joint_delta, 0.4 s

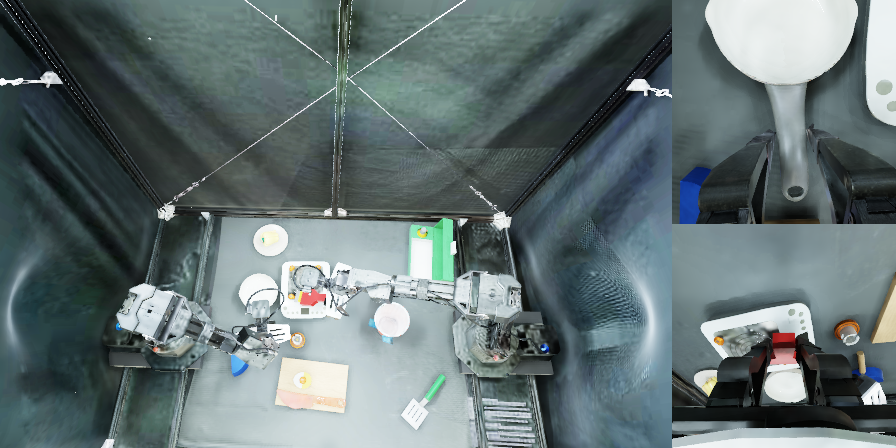R joints -13 17 3 2 52 -1, 102 9 117, 5 29 -95, -98 21 1, 22. L joints -15 11 38 32 67 -135, 39 213 38, 56 20 -80, 20 -98 -10, 23. Camera -206 16 1263, 43 -2 -90, 2 -100 3

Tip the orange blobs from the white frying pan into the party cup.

R500515511502494499478 L504510488500491499477
